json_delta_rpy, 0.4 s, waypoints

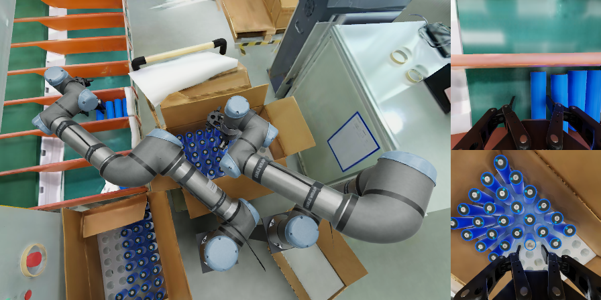R 432 36 189, -1 1 -100, 76 -65 -1, 50. L 767 631 54, 5 -3 -100, 0 -100 3, 73. Camera 96 220 1083, 32 -18 -93, -23 -97 11

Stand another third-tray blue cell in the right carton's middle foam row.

{"left": {"position": {"x": 0.0, "y": 0.0, "z": -0.4}, "rotation": {"roll": 0.0, "pitch": 0.1, "yaw": 0.0}, "grip": 0.09}}
